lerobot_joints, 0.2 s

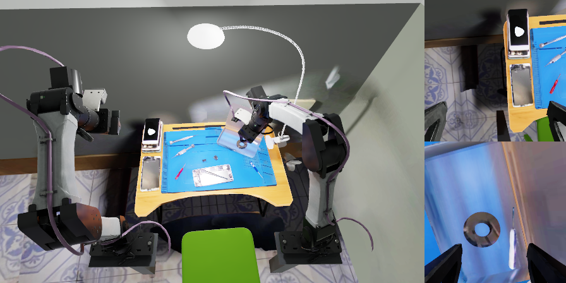R joints 21 119 89 -47 -7 -30, 412 -131 66, 18 21 -96, 78 -62 1, 57. L joints 12 76 90 -78 7 11, 279 351 292, 45 -2 -89, 0 -100 2, 90. Camera -179 45 891, 56 -3 -83, -2 -100 3
{"right_j1.pos": 20.8, "right_j2.pos": 118.6, "right_j3.pos": 89.5, "right_j4.pos": -46.7, "right_j5.pos": -7.4, "right_j6.pos": -29.9, "right_grip.pos": 64, "left_j1.pos": 12.2, "left_j2.pos": 75.6, "left_j3.pos": 89.8, "left_j4.pos": -78.4, "left_j5.pos": 6.5, "left_j6.pos": 10.5, "left_grip.pos": 100}

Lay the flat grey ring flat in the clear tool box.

{"right_j1.pos": 22.6, "right_j2.pos": 120.3, "right_j3.pos": 92.7, "right_j4.pos": -50.5, "right_j5.pos": -6.3, "right_j6.pos": -26.6, "right_grip.pos": 69, "left_j1.pos": 12.2, "left_j2.pos": 75.6, "left_j3.pos": 89.8, "left_j4.pos": -78.4, "left_j5.pos": 6.5, "left_j6.pos": 10.5, "left_grip.pos": 100}
